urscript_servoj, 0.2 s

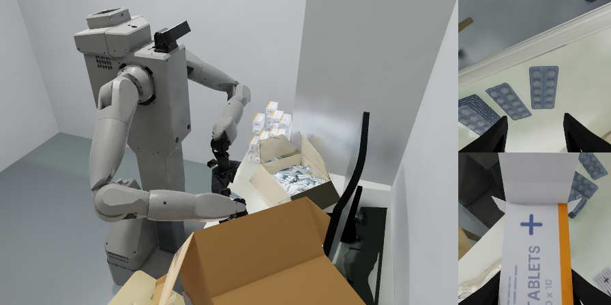R joints -31 -57 52 93 -8 17 86, 442 -235 96, -41 49 -77, 76 65 1, 51. L joints 47 37 -90 -119 -61 -29 77, 361 -4 72, 22 -7 -97, 40 92 2, 50. Camera 818 -1210 1134, -29 77 -56, 94 35 0
servoj([-0.5382, -0.9872, 0.9032, 1.6237, -0.1409, 0.2963, 1.5091]) # right
rq_move(109) # right
servoj([0.8238, 0.6502, -1.5632, -2.0725, -1.0623, -0.4978, 1.3487]) # left
rq_move(113) # left

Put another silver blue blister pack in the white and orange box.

rq_move(120) # right
servoj([0.8133, 0.6560, -1.5668, -2.0594, -1.0703, -0.4919, 1.3424]) # left
rq_move(110) # left
